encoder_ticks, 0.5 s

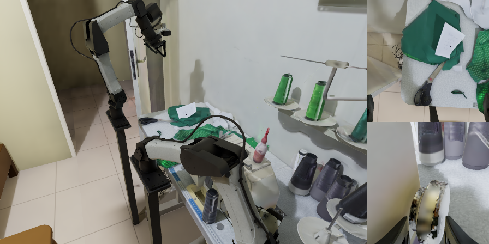R joints -77 155 98 -59 -78 -111, 250 -570 59, 93 31 -18, 30 -95 -8, 34. L joints 14 78 98 -84 7 11, 278 269 396, 45 -1 -89, 2 -100 2, 98. Camera -180 -806 659, 42 75 -51, 87 -49 0
1173,3809,3165,1375,1156,780,34,2205,2936,3163,1092,2123,2171,98

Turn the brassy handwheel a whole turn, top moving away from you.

1171,3805,3161,1390,1162,793,7,2205,2936,3163,1092,2123,2171,98
